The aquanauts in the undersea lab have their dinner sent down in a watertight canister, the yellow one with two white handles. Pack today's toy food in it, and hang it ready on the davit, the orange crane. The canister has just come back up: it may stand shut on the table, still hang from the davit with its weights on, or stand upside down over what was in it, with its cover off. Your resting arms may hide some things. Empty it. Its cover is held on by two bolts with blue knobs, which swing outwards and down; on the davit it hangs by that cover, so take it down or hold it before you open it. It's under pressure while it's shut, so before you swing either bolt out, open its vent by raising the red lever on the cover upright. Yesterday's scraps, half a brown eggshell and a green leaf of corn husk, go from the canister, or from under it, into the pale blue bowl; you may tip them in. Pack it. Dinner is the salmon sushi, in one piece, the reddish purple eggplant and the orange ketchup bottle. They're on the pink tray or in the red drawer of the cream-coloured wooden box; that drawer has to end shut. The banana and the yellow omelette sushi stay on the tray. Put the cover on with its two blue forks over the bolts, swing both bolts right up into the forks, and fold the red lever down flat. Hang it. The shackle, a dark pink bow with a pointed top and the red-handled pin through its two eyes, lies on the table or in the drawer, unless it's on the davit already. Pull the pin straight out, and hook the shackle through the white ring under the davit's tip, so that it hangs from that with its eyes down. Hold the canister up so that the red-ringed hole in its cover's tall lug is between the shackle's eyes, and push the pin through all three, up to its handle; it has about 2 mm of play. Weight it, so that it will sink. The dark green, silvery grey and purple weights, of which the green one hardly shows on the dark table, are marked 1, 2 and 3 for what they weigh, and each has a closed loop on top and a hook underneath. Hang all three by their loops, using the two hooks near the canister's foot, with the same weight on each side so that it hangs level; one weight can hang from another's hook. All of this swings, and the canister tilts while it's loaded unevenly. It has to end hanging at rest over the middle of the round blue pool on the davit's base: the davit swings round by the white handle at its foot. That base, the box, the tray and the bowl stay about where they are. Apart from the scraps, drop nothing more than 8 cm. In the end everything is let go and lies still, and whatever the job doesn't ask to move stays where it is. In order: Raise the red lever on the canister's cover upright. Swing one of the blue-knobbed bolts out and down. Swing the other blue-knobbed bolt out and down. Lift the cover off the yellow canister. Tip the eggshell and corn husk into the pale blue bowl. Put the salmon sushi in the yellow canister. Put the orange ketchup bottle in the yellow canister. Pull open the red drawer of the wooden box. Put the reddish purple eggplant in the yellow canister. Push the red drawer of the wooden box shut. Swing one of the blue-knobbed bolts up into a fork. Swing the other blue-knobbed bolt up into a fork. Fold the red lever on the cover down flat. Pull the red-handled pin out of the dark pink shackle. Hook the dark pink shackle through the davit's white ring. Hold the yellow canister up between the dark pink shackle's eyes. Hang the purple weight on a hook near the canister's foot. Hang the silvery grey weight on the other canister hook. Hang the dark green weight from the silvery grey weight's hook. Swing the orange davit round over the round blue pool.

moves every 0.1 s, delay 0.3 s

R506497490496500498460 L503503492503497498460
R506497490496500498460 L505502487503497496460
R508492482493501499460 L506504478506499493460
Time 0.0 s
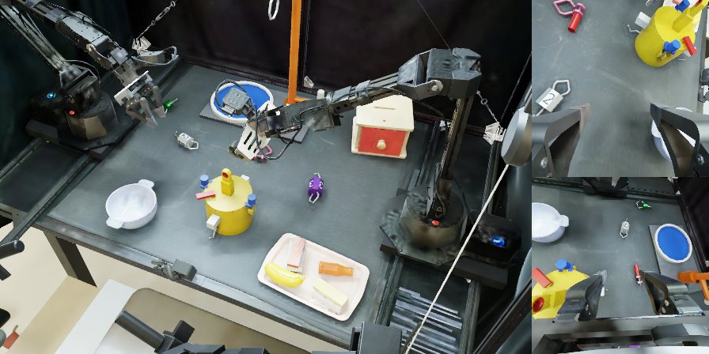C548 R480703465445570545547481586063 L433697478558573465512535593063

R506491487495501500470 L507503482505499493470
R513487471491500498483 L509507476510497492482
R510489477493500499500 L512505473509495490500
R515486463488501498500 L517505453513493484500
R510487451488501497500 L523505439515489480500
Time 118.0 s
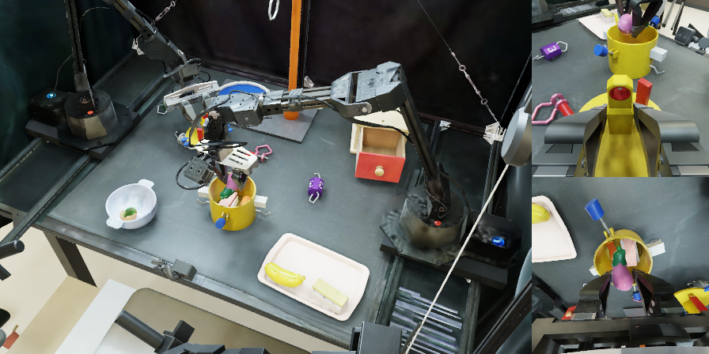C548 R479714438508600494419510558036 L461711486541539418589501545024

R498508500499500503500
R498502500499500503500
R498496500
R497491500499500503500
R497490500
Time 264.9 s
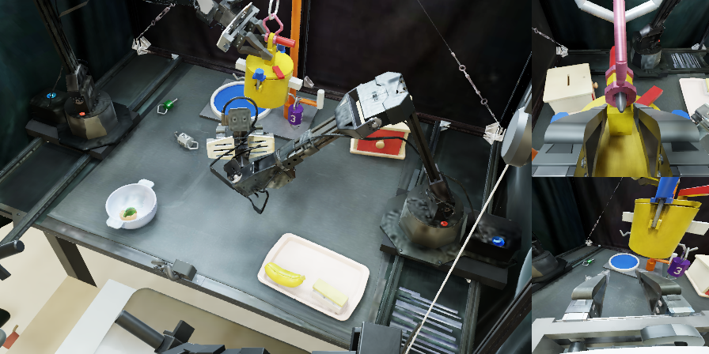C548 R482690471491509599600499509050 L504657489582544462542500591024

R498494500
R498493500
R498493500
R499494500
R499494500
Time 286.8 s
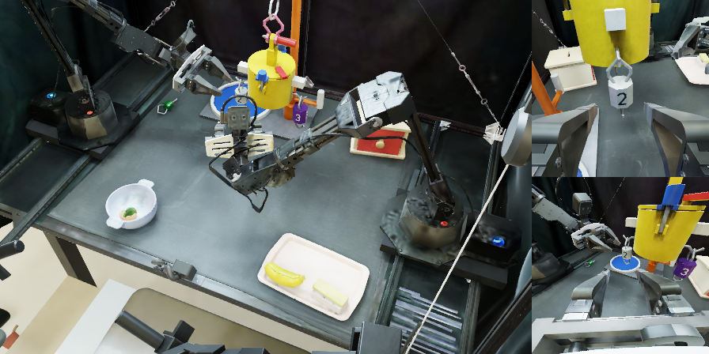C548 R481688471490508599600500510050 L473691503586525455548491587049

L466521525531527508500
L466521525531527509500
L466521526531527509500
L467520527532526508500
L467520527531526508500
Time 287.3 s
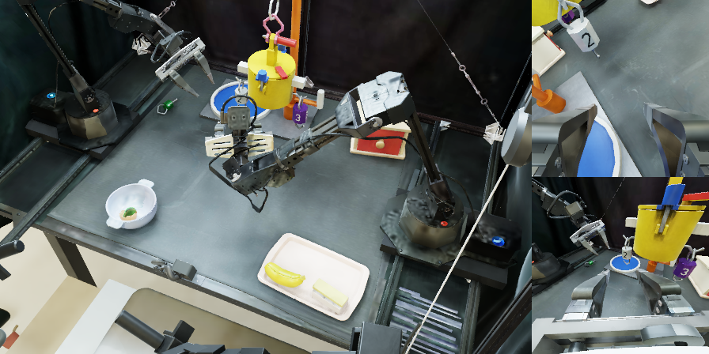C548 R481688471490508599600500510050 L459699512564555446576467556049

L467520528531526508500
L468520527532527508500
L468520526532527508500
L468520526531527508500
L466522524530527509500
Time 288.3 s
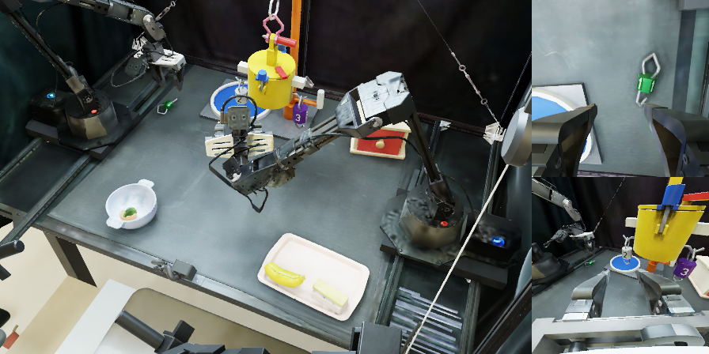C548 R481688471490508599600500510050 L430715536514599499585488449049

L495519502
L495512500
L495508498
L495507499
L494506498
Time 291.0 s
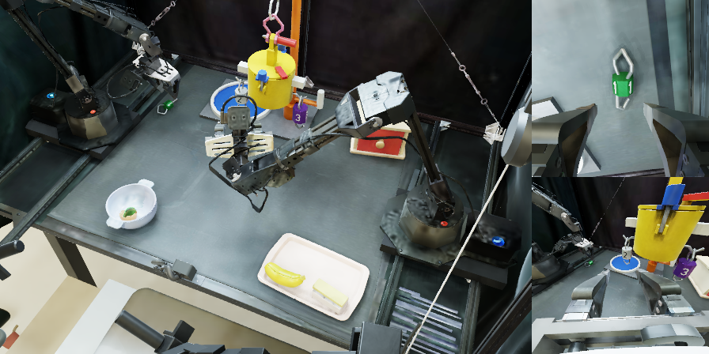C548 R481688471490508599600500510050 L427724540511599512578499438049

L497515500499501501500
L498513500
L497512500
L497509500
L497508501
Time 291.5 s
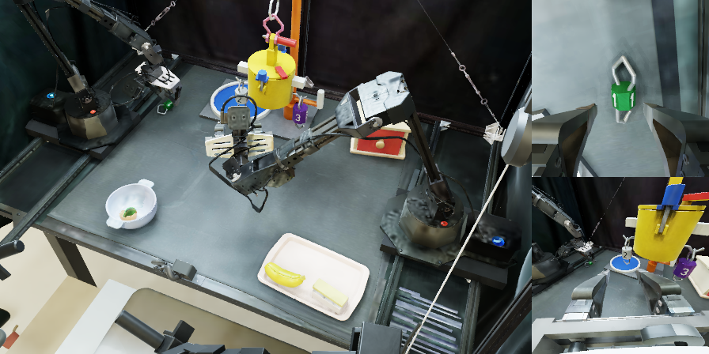C548 R481688471490508599600500510050 L427730540511599512578499437049

L497509501
L497510501
L497508501
L497505500
L497503500
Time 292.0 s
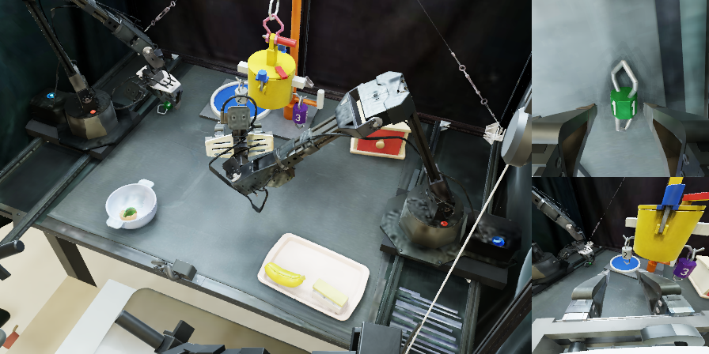C548 R481688471490508599600500510050 L427734540511599511578499437049

L497502500
L496502500
L496502500
L496502500
L496502500
L496502500
L498501501
L498501500
L498501500
L498501500
L498501500
L498501500
L498501500
L498501500
L498501500
L498501500
L498501500500500500460
L498501500500499500460
L499501501500500500464
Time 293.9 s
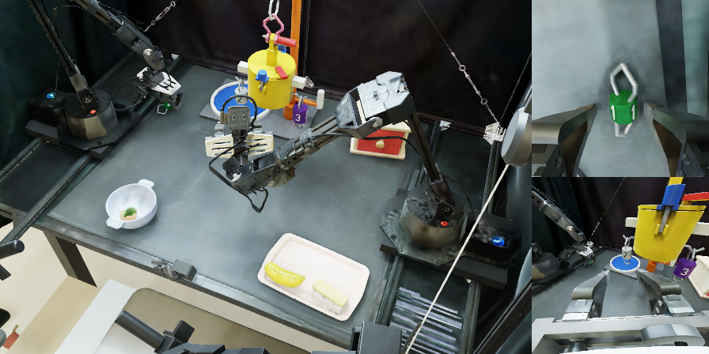C548 R481688471490508599600500510050 L427735540511599511577499437049

L498501500500500501477
L498501500500500501477
L498501500500500501477
L498501500
L498501500
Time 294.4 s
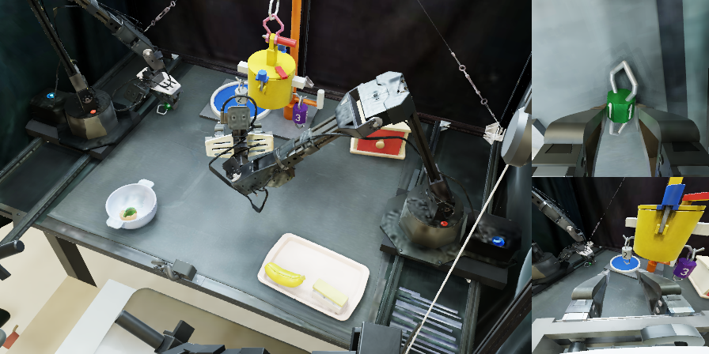C548 R481688471490508599600500510050 L427735540511599512578499437024

L498501500
L498501500
L498501500
L498501499
L498501499
L498501499
L498501499
L498501499
L498501499
L498501499
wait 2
L499489499
L499477499
L503465500499499499490
L509458501498498496490
L518462495491489491490
L526468489485482487490
L533476484479475484490
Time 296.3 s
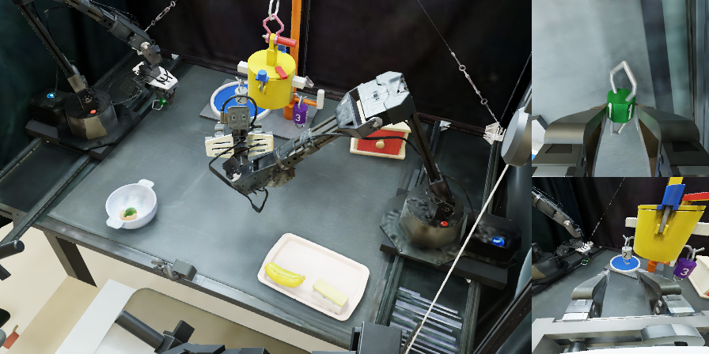C548 R481688471490508599600500510050 L424729539508599510579500438024

L536479482475472482490
L539481482474470480490
L539481482474469480490
L539482482474469480490
L536484480473469481490
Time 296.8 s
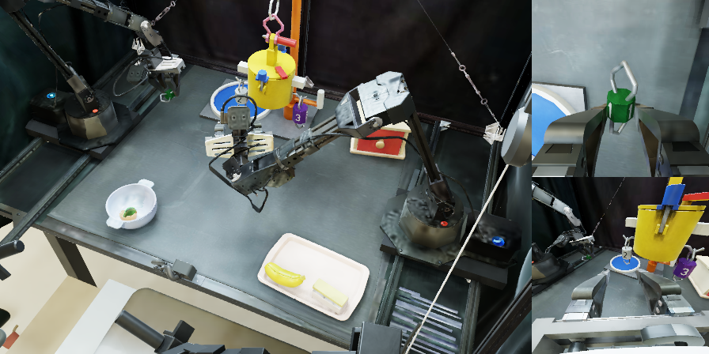C548 R481688471490508599600500510050 L431720533522597490591476465024

L536484480474469483490
L536484480476469485490
L535485481488467491490
L533486481498465498490
L532484480499464494490
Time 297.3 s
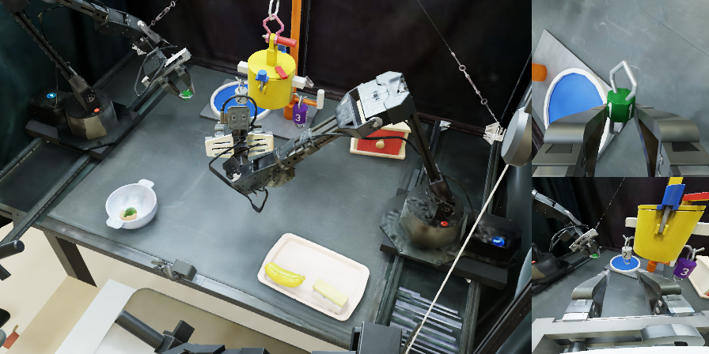C548 R481688471490508599600500510050 L447713524558576472581449529024

L532482481498465485490
L521488493497470487490
L515490496495478487490
L512492497494487488490
L520487489493484481490
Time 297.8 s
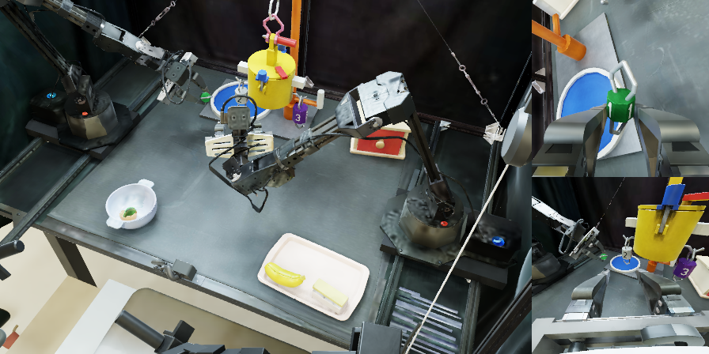C548 R481688471490508599600500510050 L460709515574567499548448570024

L525484483488482474490
L527483480482480470490
L525483483476484467490
L524483484474487466490
L521484485476492470490
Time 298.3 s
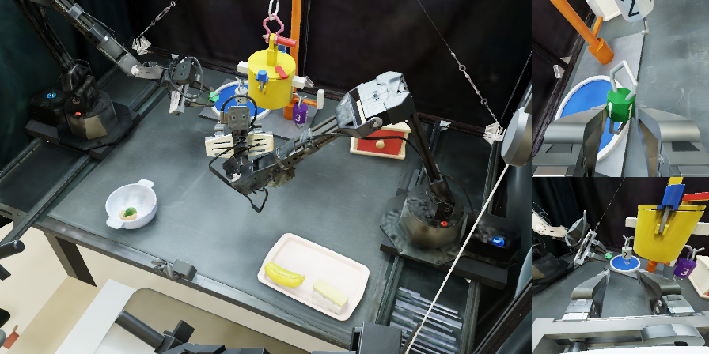C548 R481688471490508599600500510050 L465707512584553513515455588024

L518487485479496474490
L517496487488499483490
L518502488495500490490
L519505489499501494490
L519506489500501495490
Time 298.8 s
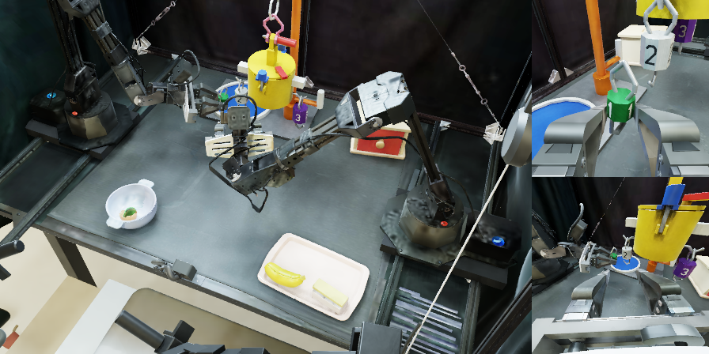C548 R481688471490508599600500510050 L474705506596520518482498598024

L514500491500501495490
L509493493500501495490
L506490494500501495490
L505489494499501496490
L505489494499501496490
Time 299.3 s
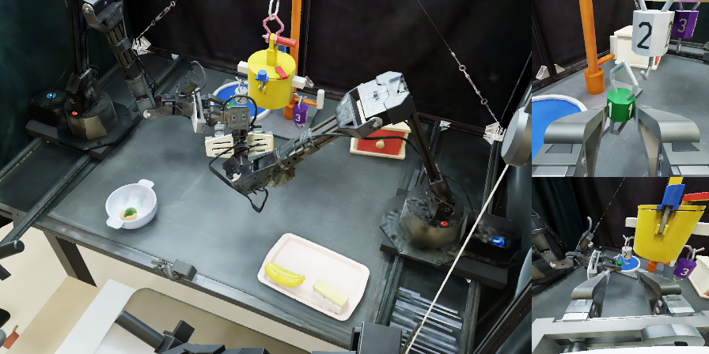C548 R481688471490508599600500510050 L479711504597517518482501598024

L505489495499501496490
L505488495499501496490
L505488495500501495490
L505488496500500495490
L505488496500500496490
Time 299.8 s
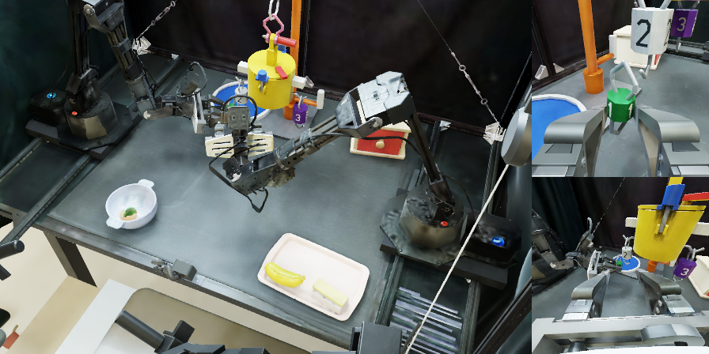C548 R481688471490508599600500510050 L479711503597517517482501598024

L505488495499501496490
L505489495499501496490
L505488495500501495490
L505488496500500496490
L505488496500500496490
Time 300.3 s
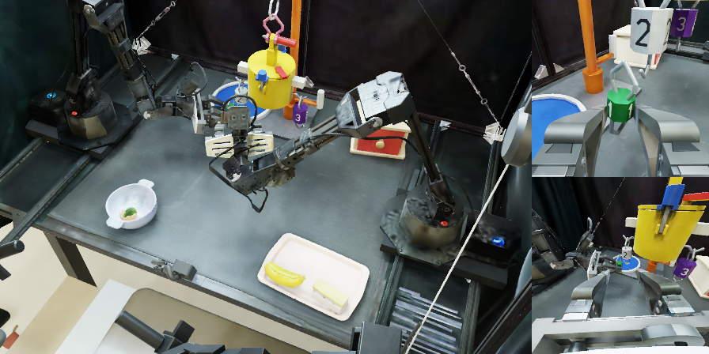C548 R481688471490508599600500510050 L479711503597517517482501598024

L505489496499501496490
L505488495500501496490
L505488496500501496490
L505488496500501495490
L505487497500500495490
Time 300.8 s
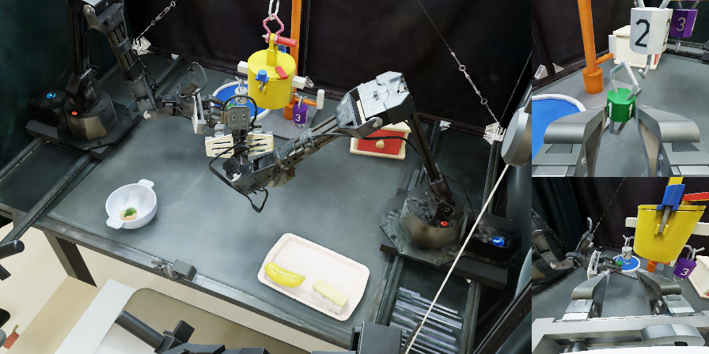C548 R481688471490508599600500510050 L479711503597517517482501598024

L505488496500500496490
L505489496500500496490
L505488496499501496490
L505488496500501496490
L505488496500501496490
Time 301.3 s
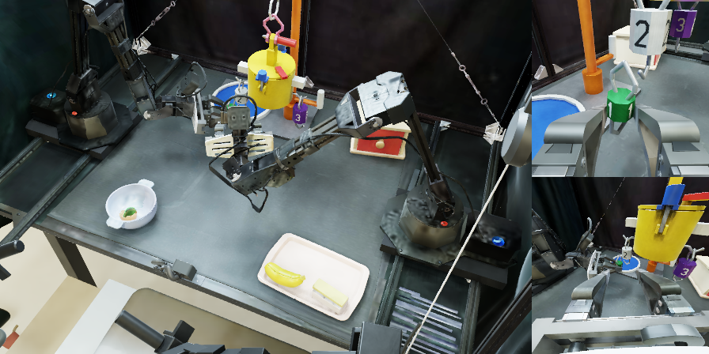C548 R481688471490508599600500510050 L479711503597517517482501598024

L504488496500500495490
L504488496500500495490
L504488496500500496490
L504489496500501496490
L505489496500501496490
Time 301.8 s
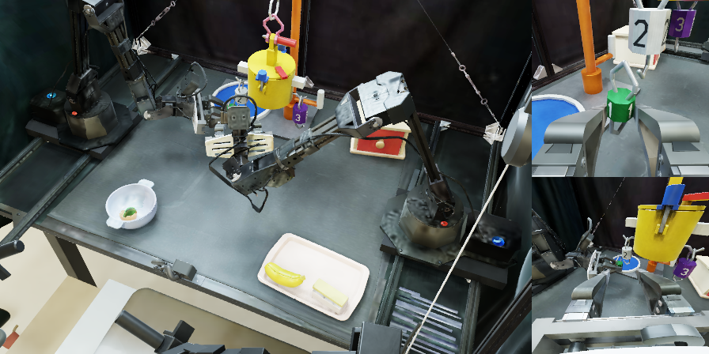C548 R481688471490508599600500510050 L479711503597517517482501598024

L505488496500501496490
L504489496500501496490
L504489496499501496490
L504488496500500496490
L504488497500500496490
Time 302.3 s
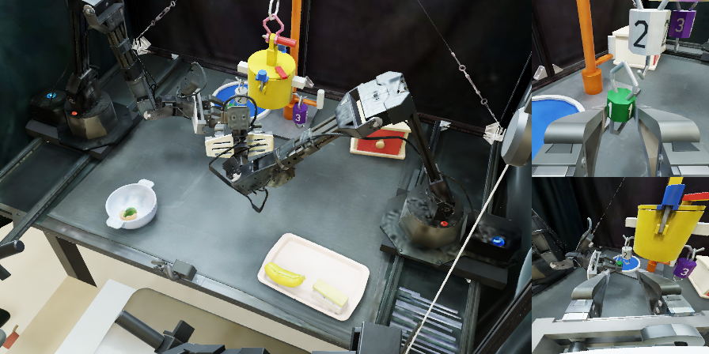C548 R481688471490508599600500510050 L479711503597517517483501598024

L504489497500500496490
L505488497500501496490
L505488496500501496490
L504488496500501496490
L504488497500500496490
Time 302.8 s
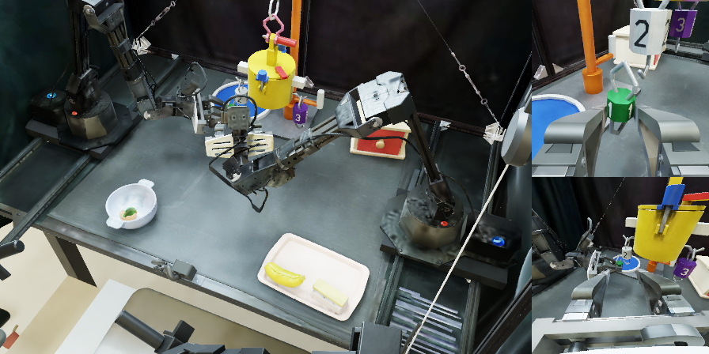C548 R481688471490508599600500510050 L479711503597517517482501598024

L505488497500500495490
L507489496500500496490
L509490494500500496490
L509490493500500496490
L509491492500501496490
L510492491500501496490
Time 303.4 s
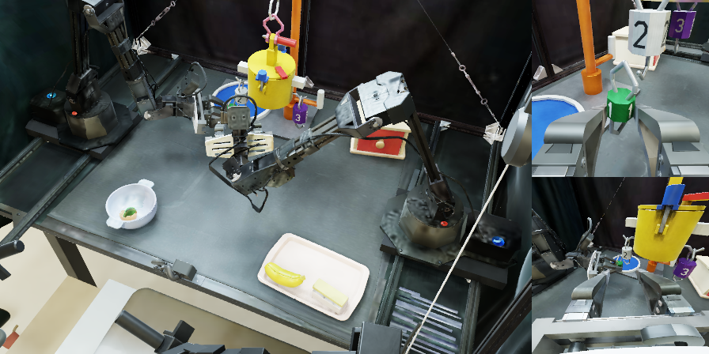C548 R481688471490508599600500510050 L479711503597517517483501598024

L510491492500501496490
L507491493500501496490
L506490494500501496490
L505490495500501496490
L505489495500501496490
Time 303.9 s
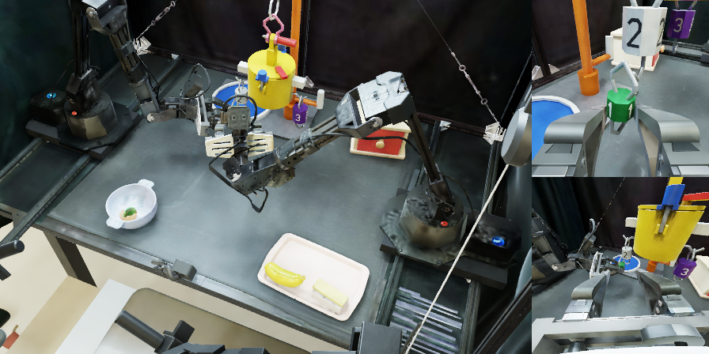C548 R481688471490508599600500510050 L481711502597517517482502598024

L505489495500500496490
L505489495500500496490
L505489495500501496490
L504489495500501496490
L505488496500501496490
L505489496500501496490
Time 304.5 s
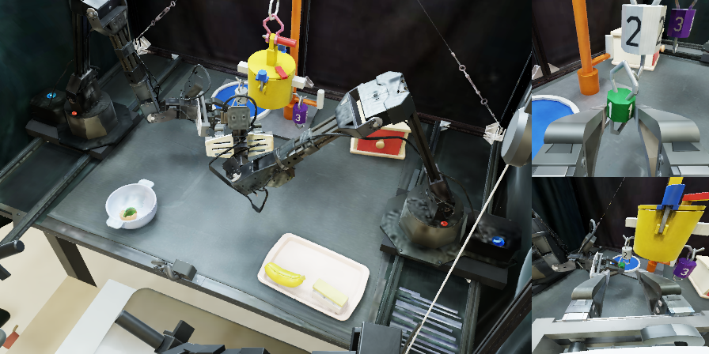C548 R481688471490508599600500510050 L481712502597517518482502598024

L505489496500501496490
L505489496500500496490
L504489496500500496490
L505489496500500496490
L505488496500501496490
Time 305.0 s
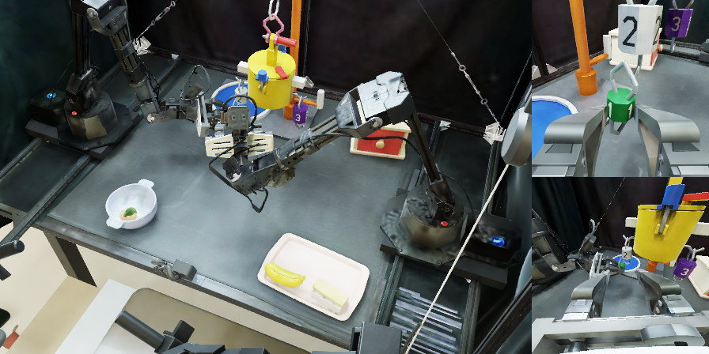C548 R481688471490508599600500510050 L482712501597517517483502599024

L505489496500501496490
L507489495500501496490
L507491493500500496490
L510491492500500496490
L512491491501501496490
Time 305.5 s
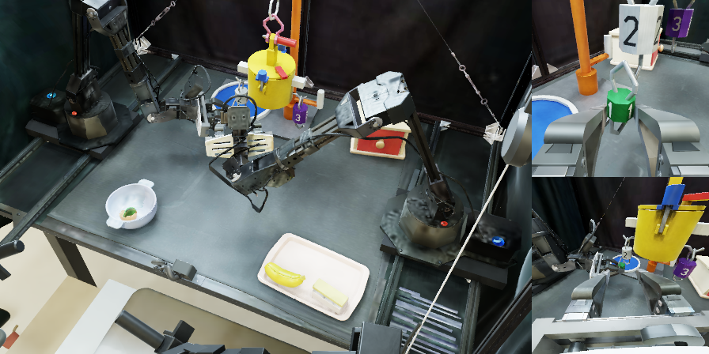C548 R481688471490508599600500510050 L481712501597517517483502598024

L513491491501501496490
L513492492501501497490
L512494492500501497490
L510495493500501496490
L509495494500500496490
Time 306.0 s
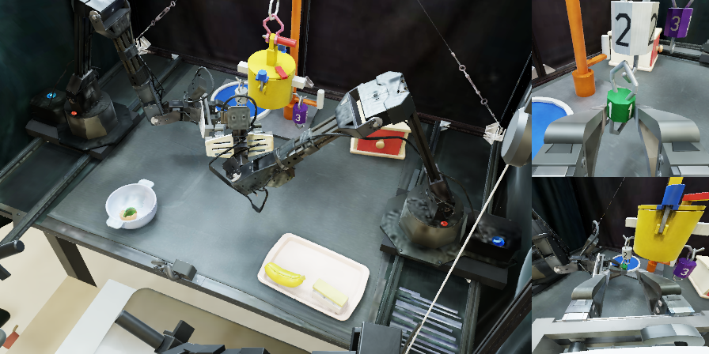C548 R481688471490508599600500510050 L484712500597516517482501598024

L509495494500500496490
L509495493500500496490
L508494493499501496490
L506492494499501495490
L506490494499501495490
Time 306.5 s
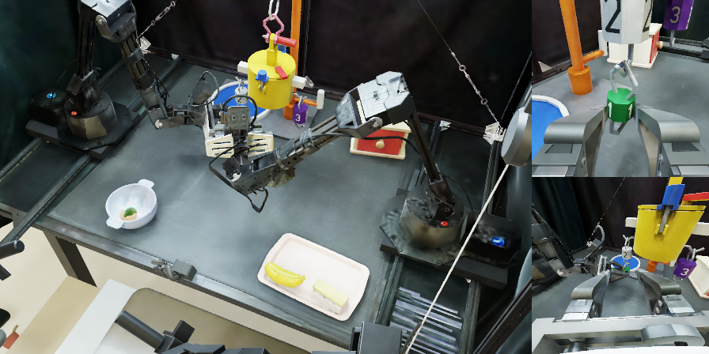C548 R481688471490508599600500510050 L486715499597517517482500598024

L506488495500501495490
L505489495500501496490
L505488495500500496490
L505488496500500496490
L505488496499500496490
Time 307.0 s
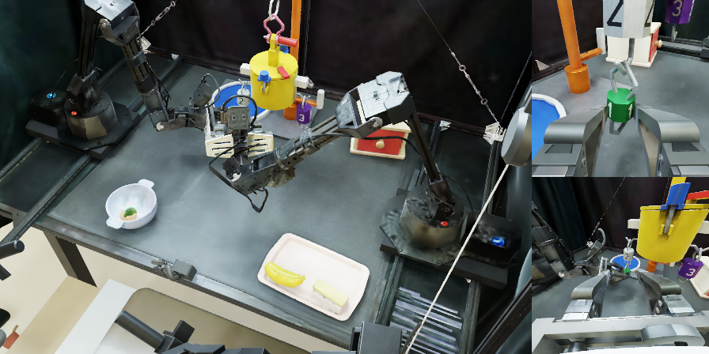C548 R481688471490508599600500510050 L487716498597517517483501598024

L505488495500501496490
L504489495500501496490
L505488495500501496490
L505488495500501496490
L505488496499500496490
L505488496500500496490
L504489496500500496521
L505488495500501496521
L505489495500501496517
L504489495500501496500
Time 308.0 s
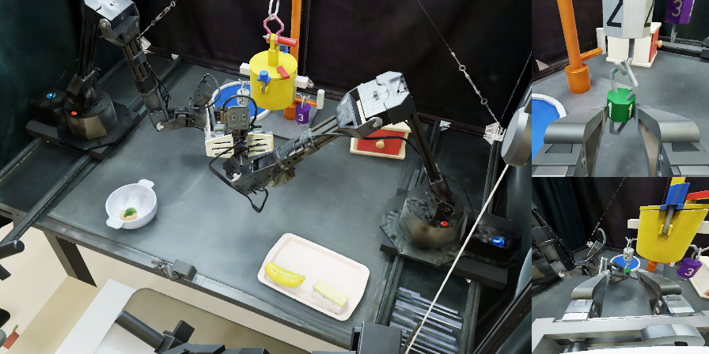C548 R481688471490508599600500510050 L487716499597517517482501598025

L504489496500501496500
L504489496500500496500
L504489496500500496500
L504488496500500496500
L505488495500501496500
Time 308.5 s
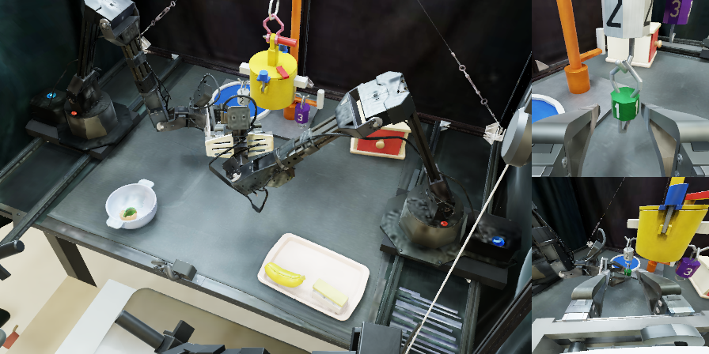C548 R481688471490508599600500510050 L487716498597517517483501598043

L505489496500501496500
L504489495500501496500
L504488495500501496500
L505488495500500496500
L505489496499500496500
